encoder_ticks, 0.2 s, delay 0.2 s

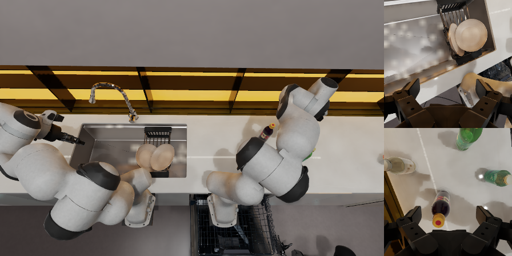R joints -16 -13 -28 -125 -7 113 19, 342 -602 315, -1 0 -100, -97 25 1, 85. L joints 27 -28 29 -133 -5 88 24, 212 504 344, 4 -45 -89, -31 -85 42, 85. Camera -176 -41 1195, 49 -2 -87, 0 -100 2
1866,1901,1730,625,1971,3338,2266,85,2353,1730,2381,540,1993,3048,2323,85

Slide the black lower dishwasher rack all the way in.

1801,1979,1636,702,2001,3338,2191,78,2423,1872,2499,665,1931,2981,2247,85
